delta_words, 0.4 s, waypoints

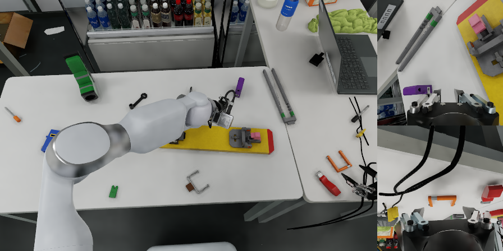R 576 861 275, -33 50 80, -92 0 -38, 77. L 160 831 510, 47 74 48, -32 65 -69, 26. Camera 896, 0 88 47, 100 0 0

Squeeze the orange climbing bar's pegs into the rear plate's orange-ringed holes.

R left 19 down 26 away 46 tipaway 0 close 1 L left 1 up 1 away 1 tipaway 0 close 1
